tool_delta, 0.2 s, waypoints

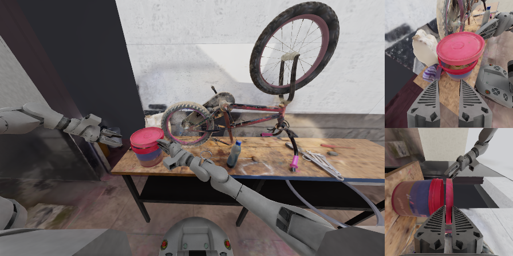R -209 415 530, -80 -1 60, 1 -100 0, 18. L -472 417 557, 52 73 44, 45 21 -87, 67. Base. Camera 627, 0 51 86, 100 0 0

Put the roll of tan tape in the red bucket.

R501499506501498500482 L501500499500500499503 B500500500
